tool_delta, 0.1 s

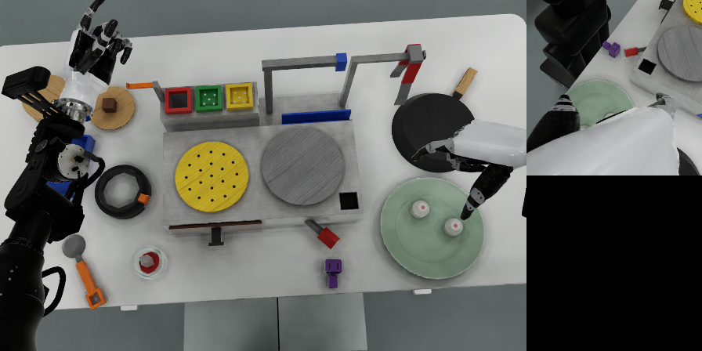R 242 706 205, -53 76 -38, -56 2 83, 92, tips 0 95 197, 8 202 201, -15 120 159, -37 126 154, -58 132 150. L -262 638 479, 56 -60 57, -38 43 82, 92, tips 3 77 195, 3 196 205, 18 115 159, 40 119 155, 62 123 151. Camera 866, -3 95 30, 100 3 0

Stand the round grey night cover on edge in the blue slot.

R517556523501483476486t500505500i498495503 L487481470508534515488t500503501i501496502
